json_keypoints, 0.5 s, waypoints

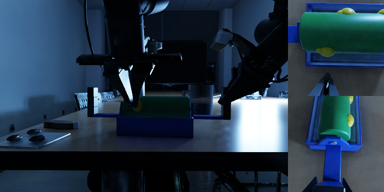R 430 -143 70, 6 70 -72, 99 -10 -2, 28. L 382 34 68, 43 -5 -90, -14 -99 -1, 6. Camera -48 -3 92, 100 4 -4, 4 -100 0
{"right": {"points": [422.9, -226.8, 155.6, 405.9, -140.9, 70.1, 453.8, -145.8, 69.3]}, "left": {"points": [331.3, 39.9, 176.1, 380.5, 21.1, 67.5, 384.2, 46.6, 67.8]}}

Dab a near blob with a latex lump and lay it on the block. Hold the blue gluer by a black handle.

{"right": {"points": [423.2, -226.9, 155.4, 420.0, -142.3, 69.8, 439.9, -144.3, 69.4]}, "left": {"points": [362.1, 166.0, 167.3, 412.5, 141.6, 60.7, 418.2, 160.8, 60.9]}}
